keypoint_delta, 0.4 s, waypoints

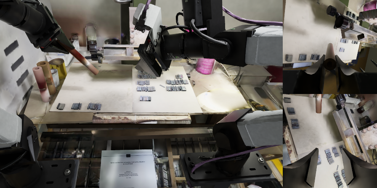R 14 257 487, -80 35 48, 29 -48 83, 48. L -196 249 521, 33 64 69, 76 -61 21, 19. Camera 544, 3 61 79, 100 -5 0

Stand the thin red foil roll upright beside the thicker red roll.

R517507495497510482497506499 L457501499457537486481507493
